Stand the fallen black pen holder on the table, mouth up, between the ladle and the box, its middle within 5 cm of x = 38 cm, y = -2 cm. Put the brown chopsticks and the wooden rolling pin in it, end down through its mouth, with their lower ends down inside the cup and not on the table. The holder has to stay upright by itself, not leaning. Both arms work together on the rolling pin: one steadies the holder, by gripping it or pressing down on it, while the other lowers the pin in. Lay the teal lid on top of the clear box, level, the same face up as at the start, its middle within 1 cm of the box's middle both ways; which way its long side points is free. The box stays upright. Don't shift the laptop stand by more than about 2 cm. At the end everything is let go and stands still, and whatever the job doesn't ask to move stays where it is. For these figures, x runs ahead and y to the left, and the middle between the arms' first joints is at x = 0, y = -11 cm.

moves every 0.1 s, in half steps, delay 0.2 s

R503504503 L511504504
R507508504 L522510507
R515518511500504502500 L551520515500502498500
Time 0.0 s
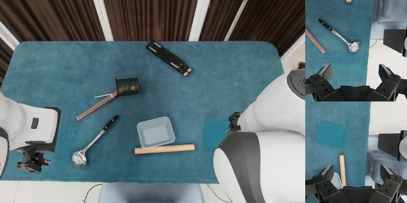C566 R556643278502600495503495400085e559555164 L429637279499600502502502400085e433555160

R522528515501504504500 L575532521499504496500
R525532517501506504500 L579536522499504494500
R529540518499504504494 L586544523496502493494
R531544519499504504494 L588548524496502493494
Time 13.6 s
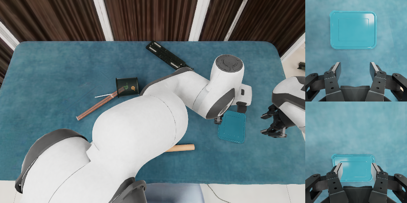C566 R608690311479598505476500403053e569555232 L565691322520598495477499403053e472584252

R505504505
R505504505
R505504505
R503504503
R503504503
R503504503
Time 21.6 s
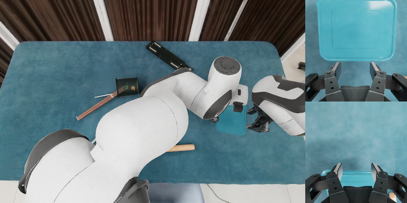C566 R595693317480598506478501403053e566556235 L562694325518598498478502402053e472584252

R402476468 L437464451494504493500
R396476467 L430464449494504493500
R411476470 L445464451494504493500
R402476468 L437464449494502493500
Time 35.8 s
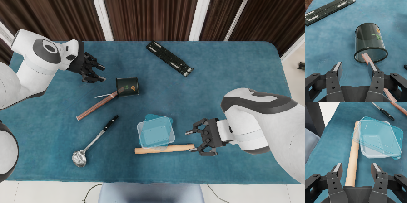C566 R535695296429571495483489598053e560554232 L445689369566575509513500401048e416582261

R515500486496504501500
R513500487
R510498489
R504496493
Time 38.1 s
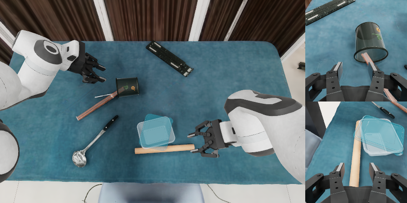C566 R536695294429570495486493599046e560554232 L446690369565575509514500401048e416582261

R464576504489510496500 L543558517
R468572512493508496500 L536548522
R471566517497508497500 L530538524
R474560521499506496500 L526532525
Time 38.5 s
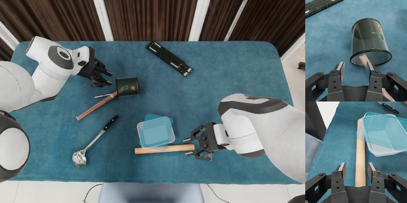C566 R532701291428570493490499599041e559556236 L452698368565576507512498401040e418586264

R480548519 L520522524
R482544519 L518518523
R482542519503504497500 L518518523
R481542517505504497500 L520518522
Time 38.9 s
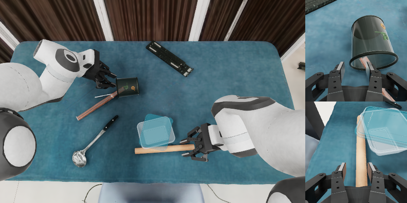C566 R530706291429570492491502600041e558558241 L455703369564576507512498401040e419588266

R481544515505502497500 L520520522
R485542514e476526537 L517518521
R485542514e476526537 L517516521
R487542515 L517516521
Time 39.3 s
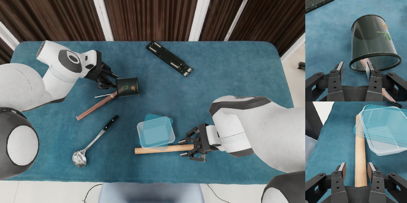C566 R528708291429570493492502600041e557559242 L457705369564576506512498401040e420590267

R489538515 L515512521
R493534516 L513508520
R495532515 L509506520
R495530515506504499500 L509506520
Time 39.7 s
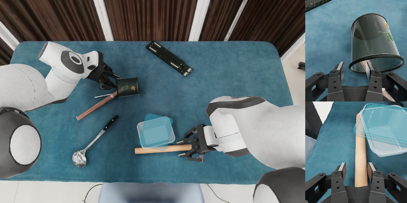C566 R527709291429570492491502600041e556560244 L458706369564576506512498401040e420591267

R495530515506504499500 L508506519
R497530513 L508506519
R498528511 L508506517
R498520509 L505504513
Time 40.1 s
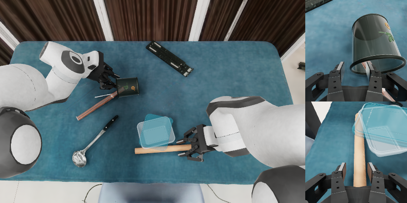C566 R527710292428570494492501600041e555561245 L458706370564576507512499401040e420591268

R497510507 L502502508
R499502504
L500494500
L501494498
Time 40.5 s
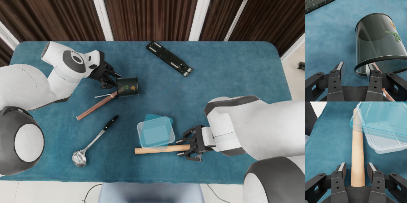C566 R527714293429570495493500600041e554563247 L459707372565575507512500401040e420593269

L501494496
L501494494
L499496494
L499496494
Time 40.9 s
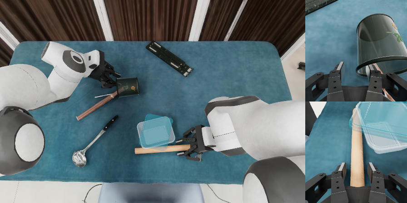C566 R527714293429570495493500600041e554563247 L459707372566575508512500401040e420594269

L499496494
L499496494
L499496494
R500498498498498500460 L499496494500500500460
R500498498498498500460 L499496494500500500460
R500498498498498500461 L499496494500500500461
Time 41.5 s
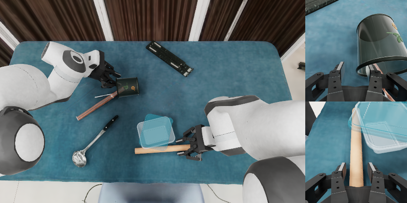C566 R527713294429571495493500600040e554563247 L459707372566575508512500401040e420594269

R498500499500498498476 L499498494500500500477
R498500499500498498477 L499502494500500500490
R500500498500498498477 L499512494499500502491
L500510500500500502491
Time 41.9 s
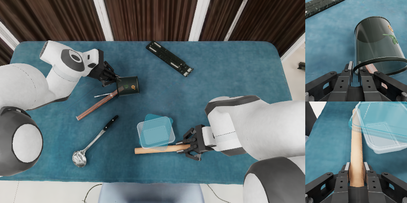C566 R527713293429570495493500600023e554563247 L459705372566574508512500401009e420593268

L499506502500500502491
L499506502
L499506502
L499506502
L499506504
R501498496 L499504504501500498491
R502496491 L499502504502500491491
R504492481 L497498507505500476491
R503488470 L496494509506500464491
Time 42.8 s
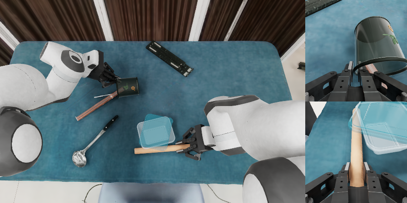C566 R526713294429571495492499600023e554563247 L459706371567574507512500401009e419593268

R505482450500498500490 L506490517506500455491
R507478433502496501490 L519488526506500455491
R505460427509492502490 L541484544503498462491
R504442431517486504490 L561480558501498469491
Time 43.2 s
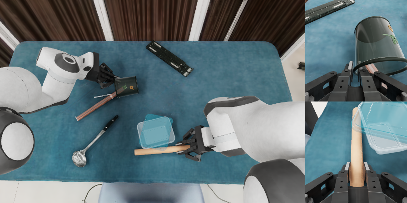C566 R527713291430571494492500600023e554562246 L458705371575565510512501401009e415595269

R503412450524482507490 L559466552494494477491
R499388471531478509490 L548452540486488483491
R501390485529482510490 L533448527483486488491
R497380495534478513490 L517430512473480492491
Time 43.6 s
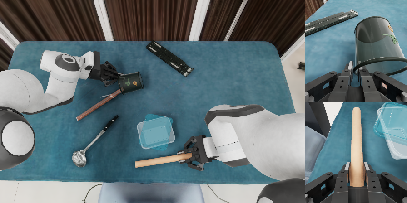C566 R527709283431572492483495598023e555558239 L464705376582556512514500401009e412601270

R493376497536472514490 L510416500464474496491
R484380502541466517490 L505404488458470497491
R479388505541464517490 L504398474455468500491
R472402504543464517490 L501412459453466503491
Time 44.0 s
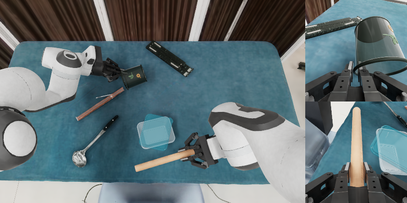C566 R527696284432573493470481593023e557551225 L467699378583554514524488404009e414599270

R468414505541462517490 L497428445452466505491
R464422504541460517490 L494448432452464505491
R463426507541460515490 L494462423452464505491
R462426511541460515490 L493468419452464505491
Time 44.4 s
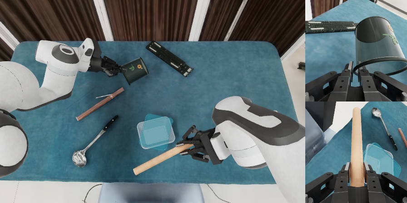C566 R524683287430571495455461580023e559548214 L467689374580558514538468413009e416589265

R460424515541458515490 L493470417451462503491
R461422517541458515490 L493466419451462503491
R461422517542458515490 L494464421451462503491
R463422517542458515490 L494464421454462505491
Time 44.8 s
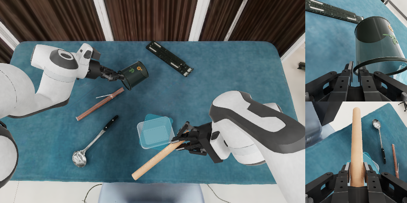C566 R519676290428569494442445560023e559548210 L466688363577563513552451430009e418579259

R462422515541458515490 L496462423454462505491
R464424513541458515490 L496462423454462505491
R466426512541458515490 L496462423453462503491
R468428512540458513490 L497462425456460504491
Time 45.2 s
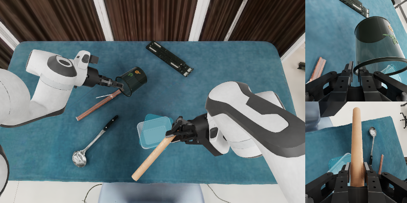C566 R514668294427568493434433535023e559547207 L465686352573568510564439453009e421571253

R468432512540458513490 L497464425456460504491
R470434511540458513490 L497464425456462504491
R470434511540458513490 L499464424455462502491
R472436511540458513490 L496464423453462503491
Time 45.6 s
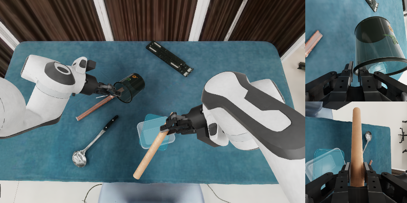C566 R509660298427568492432427506023e559547206 L464685341570571507571433480009e424564246

R472436511540456513490 L496462423453464503491
R472436511540456513490 L498462420453464503491
R472436511540456513490 L497460418451466503491
R474438512540456513490 L497460417451468503491
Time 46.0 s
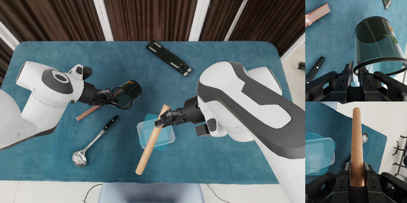C566 R504654301426567491436427478023e559547206 L463683331567574505573433509009e426560239

R474440512538456514490 L497460417451468503491
R474442512538456514490 L497460417451468503491
R473446515538456512490 L497462417451466503491
R470458519538456512490 L497462417451466503491
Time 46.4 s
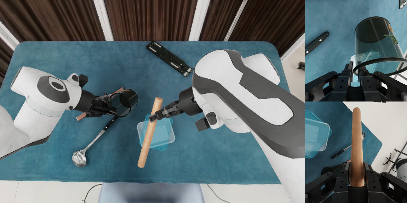C566 R500646304426567490446432450023e558547206 L462682321566576499571439536009e428556233

R467468524538456512490 L497462417453466503491
R462484530538456512490 L499464416453468503491
R460496532538456512490 L499464416453468503491
R461502534533458511490 L504478413451468503491
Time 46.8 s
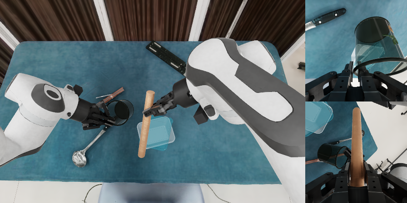C566 R495641307426567489460444428023e558547207 L460680310565576493563451561009e429553226

R461502536531462511490 L508492410451468503491
R470498532523470509490 L513510408453468503491
R477496526518478508490 L515520408453468503491
R488492517510486508490 L515510433466476502491
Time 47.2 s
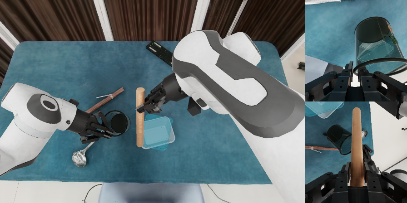C566 R490642311428568486477457413023e555548213 L460681298565575487552468579009e430551222

R496490509506490509490 L515510443469476501491
R499490504504494507490 L516506453472476503491
R500488502502496508490 L516506461476476502491
R500488502502496508490 L518508471480480501491
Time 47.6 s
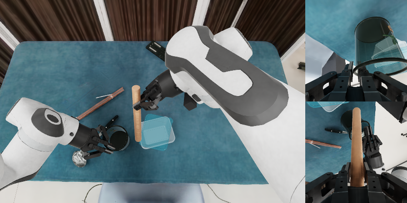C566 R487642313428568485483462409023e554549216 L461687286566573481543485589009e430551221

R500488502502496508490 L518510479484482500491
R500488502499498506490 L516506490487484499491
R502490501497498507490 L515508501492488500491
R502494501 L514508509494490499491
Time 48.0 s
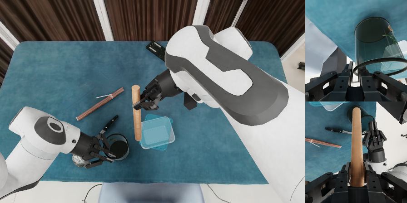C566 R487642313428568485484463408023e554549216 L462691279566572478537494593009e431551221

R500496502 L515508513495492497491
L516508515495492497491
L516510517497494497491
L516510517497494497491
